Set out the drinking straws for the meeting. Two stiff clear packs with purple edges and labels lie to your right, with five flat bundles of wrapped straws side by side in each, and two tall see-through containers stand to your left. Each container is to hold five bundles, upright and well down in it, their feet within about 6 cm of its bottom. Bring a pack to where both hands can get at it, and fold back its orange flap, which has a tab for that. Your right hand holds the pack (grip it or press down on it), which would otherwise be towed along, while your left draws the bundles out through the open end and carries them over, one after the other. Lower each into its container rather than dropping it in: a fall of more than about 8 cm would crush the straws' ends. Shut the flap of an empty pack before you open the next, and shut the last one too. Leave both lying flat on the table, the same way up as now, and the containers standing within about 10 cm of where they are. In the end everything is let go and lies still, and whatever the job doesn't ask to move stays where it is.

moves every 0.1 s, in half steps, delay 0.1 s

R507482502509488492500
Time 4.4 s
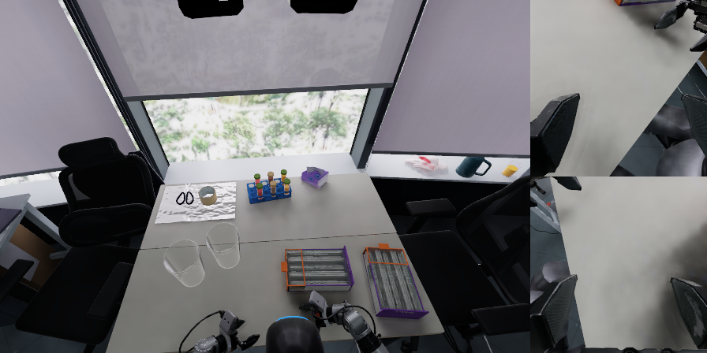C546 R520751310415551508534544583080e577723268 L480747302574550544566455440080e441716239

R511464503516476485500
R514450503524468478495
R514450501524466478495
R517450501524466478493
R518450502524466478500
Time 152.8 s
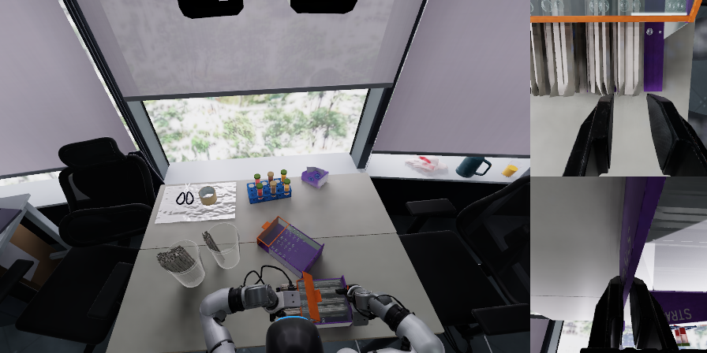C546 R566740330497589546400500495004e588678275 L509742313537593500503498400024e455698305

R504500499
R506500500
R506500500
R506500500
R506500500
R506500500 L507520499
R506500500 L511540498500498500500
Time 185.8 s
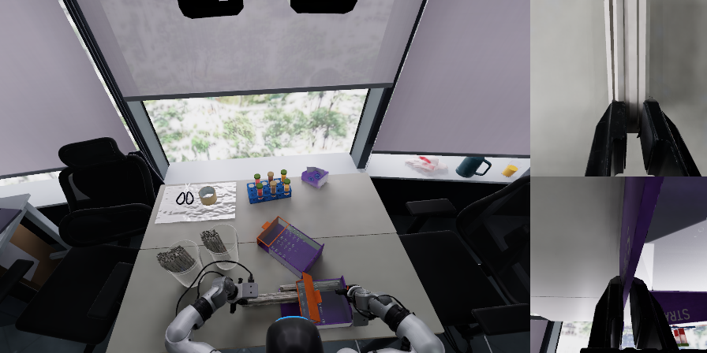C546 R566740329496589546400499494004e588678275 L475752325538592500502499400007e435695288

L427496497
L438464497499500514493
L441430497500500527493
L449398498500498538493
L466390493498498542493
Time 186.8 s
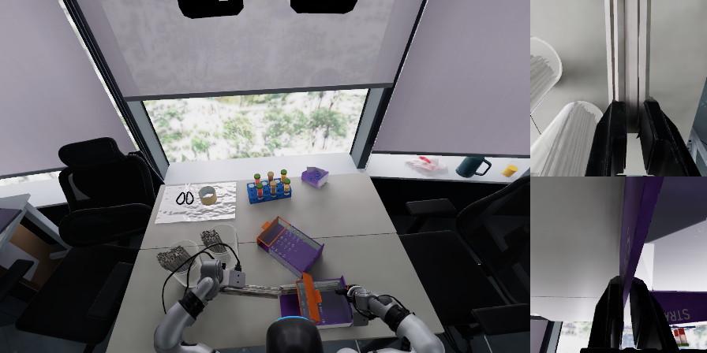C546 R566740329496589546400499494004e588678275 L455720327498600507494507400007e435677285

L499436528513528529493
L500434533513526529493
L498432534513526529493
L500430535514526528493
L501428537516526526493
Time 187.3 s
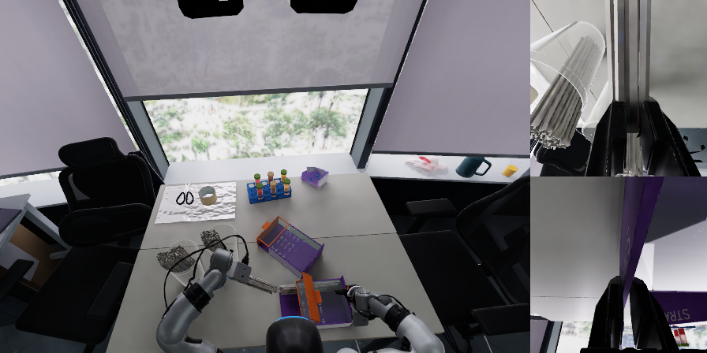C546 R566740329496589546400499494004e588678275 L456702335479595525469518406007e441665286

L501424540519526526493
L502420541519528526493
L502418541520528528493
L504416543520528528493
L504414543521528527493
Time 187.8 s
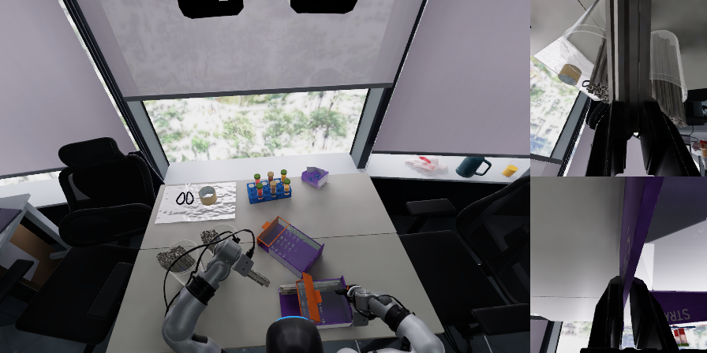C546 R566740329496589546400499494004e588678275 L458686343468585543446521419007e447658287

L506410543523528525493e536468497
L506406543526530525493e538466495
L505412541521528527493
L501424543519528526493
L499420544521528527493
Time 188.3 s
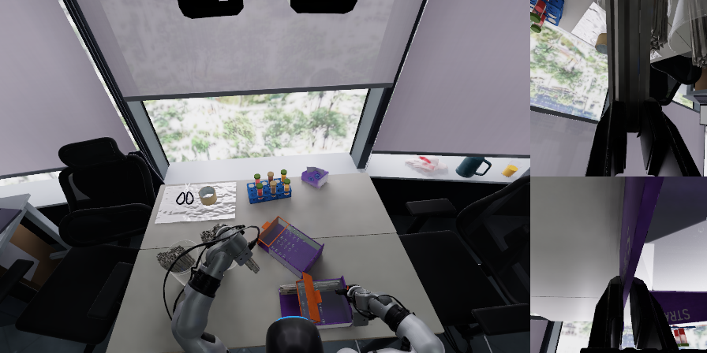C546 R566740329496589546400499494004e588678275 L460667353465569563424519437007e454652287

L494428544526526528493
L492436545526524528493
L488456546524518529493
L484472542521512527493
L480488537519508524493
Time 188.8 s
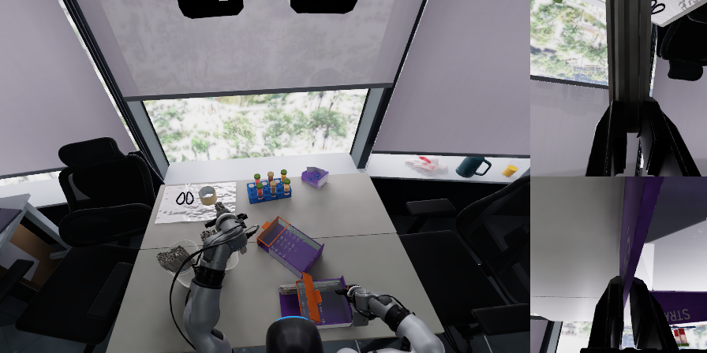C546 R566740329497589546400499494004e588678275 L461655363467549580411510456007e460651290

L486494523511504515493
L488496519509502513493
L486496518509502510493
L488496519509504510493
L486496518509502510493
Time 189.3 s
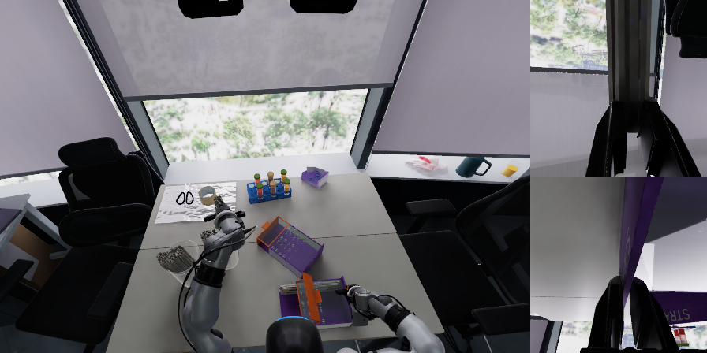C546 R566740329497589546400499494004e588678275 L459654368466539586407503462007e459651290

L486496518509500510493
L488496516509502510493
L488496514507500507493
L491496508506500503493
L490496504
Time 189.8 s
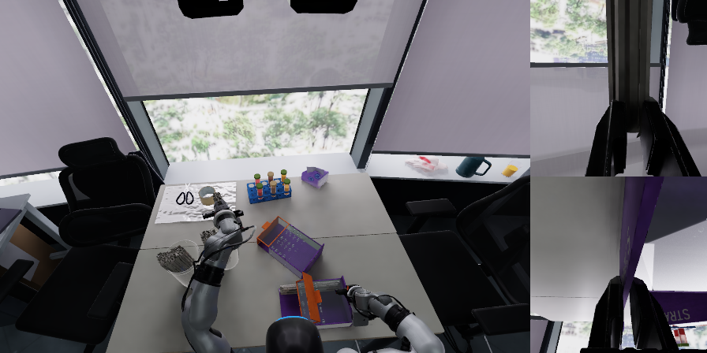C546 R566740329497589546400499494004e588678275 L457655371466532588406499465007e458652291

L494494503
L493494501
L493494501
L492494500
L492496500
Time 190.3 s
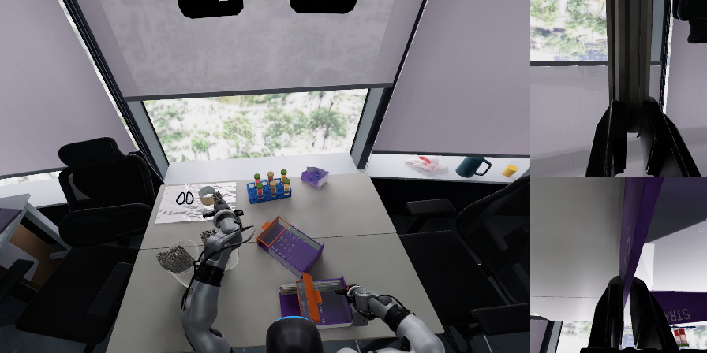C546 R566740329497589546400499494004e588678275 L457654372466531589406499465007e458652291

hold
hold
hold
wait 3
L500528503
L497558506499500499493
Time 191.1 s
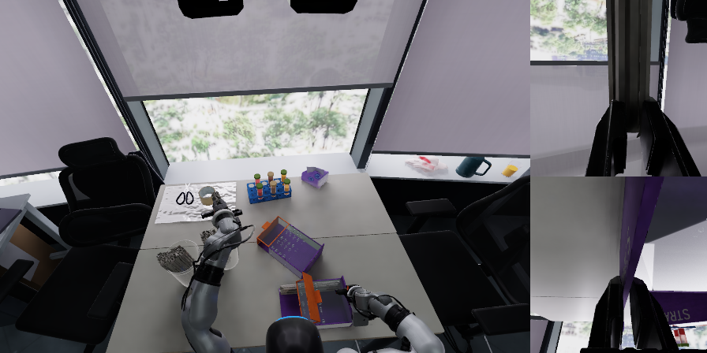C546 R566740329497589546400499494004e588678275 L456654372466531589407499464007e457653291

L498574507496500498493
L503578506
L503578506496502498493
L503566506
L500564506
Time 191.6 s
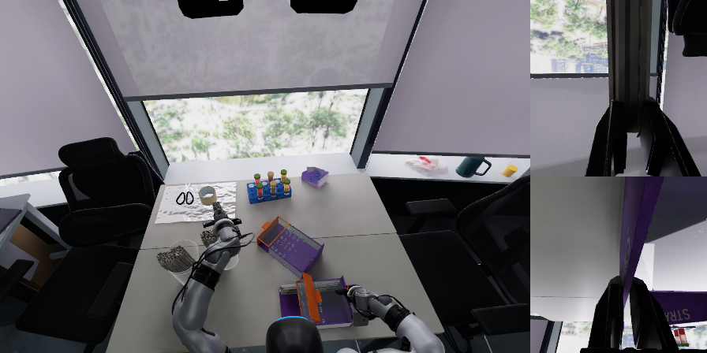C546 R566740329497589546400499494004e588678275 L454670373466534587407500463007e451658291

L503570506499502499493
L503556503
L501552504499502496493
L501556504
L498568504499502496493
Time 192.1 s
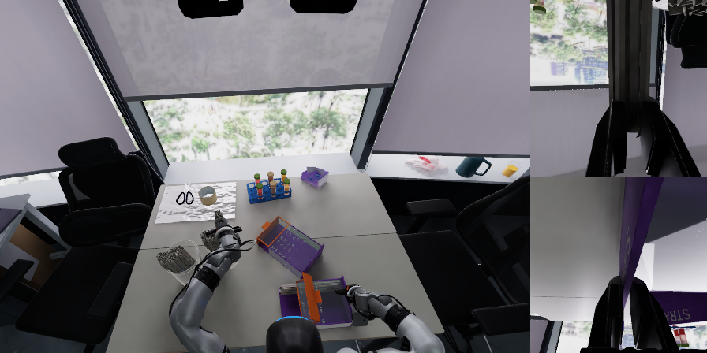C546 R566740329497589546400499494004e588678275 L453684374466537586407500463007e448662293

L497562503502504496493
L494552500503504494493e480532502
L493544495505502493493
L499530496506502492493
L503520497506504492493
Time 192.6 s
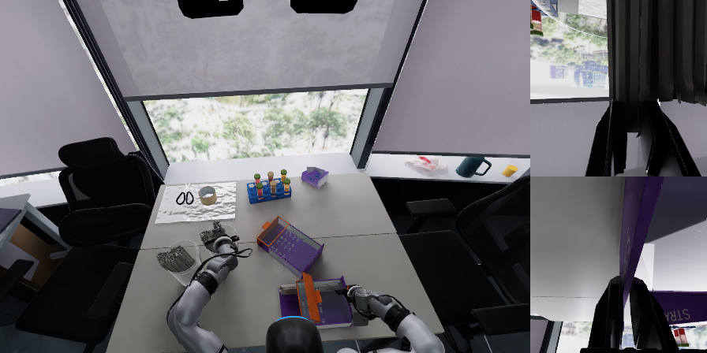C546 R566740329497589546400499494004e588678275 L450699373466539586407502463007e445669294

L504516499505504493493
L504512499504504496493
L506504500503502497514
L506500500501502499514
L506498500501502499511
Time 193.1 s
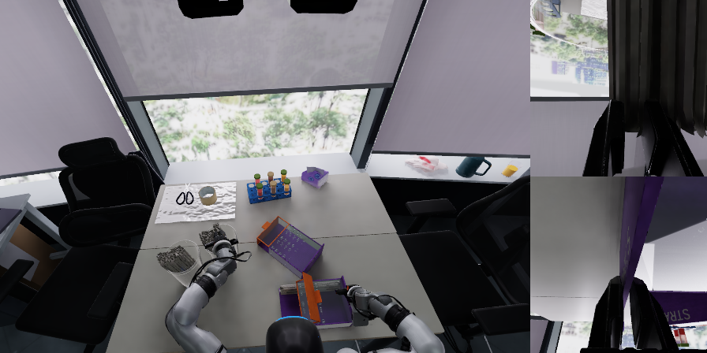C546 R566740329497589546400499494004e588678275 L449702373468538587407506464014e443671294

L506500500
L506498500
L504500499
L504500499
L514486474493496490500
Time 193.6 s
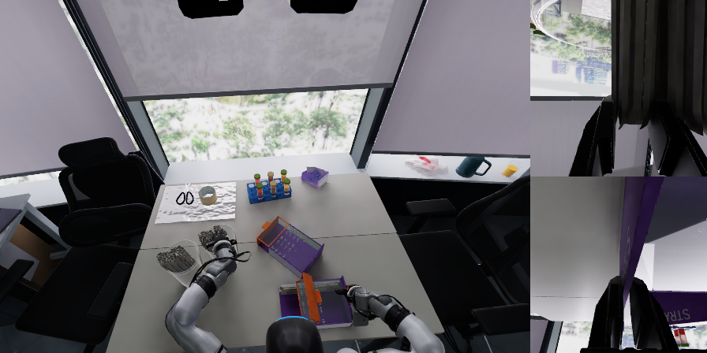C546 R566740329497589546400499494004e588678275 L449702373469537587407506464019e443671293

L521474449488490481500
L527470432484486477500
L539484430479484473500
L547494430475482469500
L552516444473480465500
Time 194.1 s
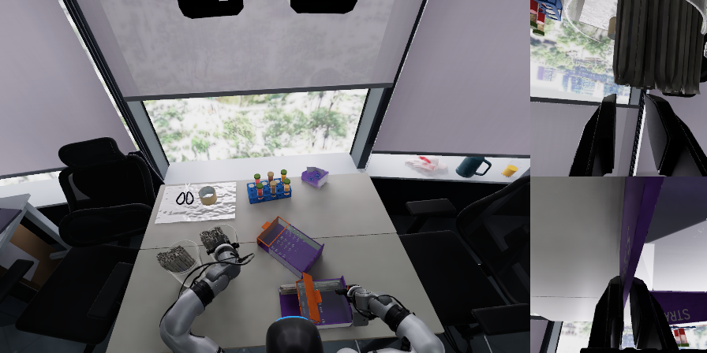C546 R566740329497589546400499494004e588678275 L453697362466549581412514454019e441667289

L553534460473478462500
L552546471475476463500
L554550473473476462500
L551548473475474463500
L552548474475476463500
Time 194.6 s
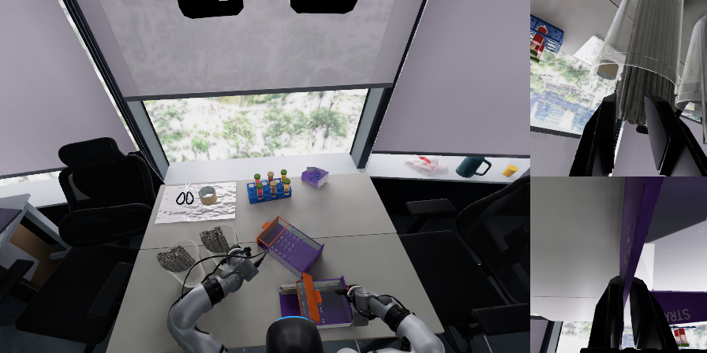C546 R566740329497589546400499494004e588678275 L465705354470571564426525438019e445666293

L548546475475474463500
L549546477475474463500
L551544476475474463505
L551544476475474463505
L551544476475474463500
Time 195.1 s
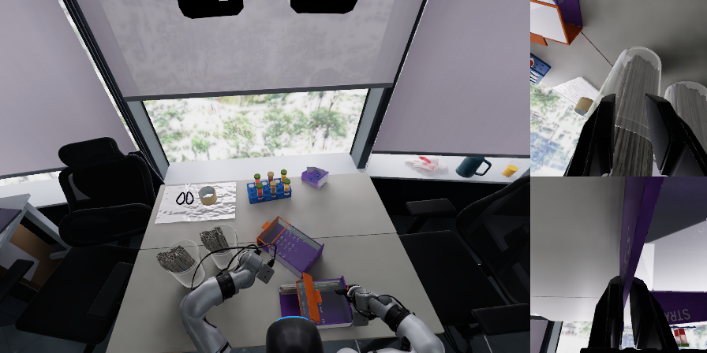C546 R566740329497589546400499494004e588678275 L476716349481588544445528421022e451670300

L553542478476474462500
L555540477476474462500
L555540477476474462500
L556540479476476465500
L556540479476476465500
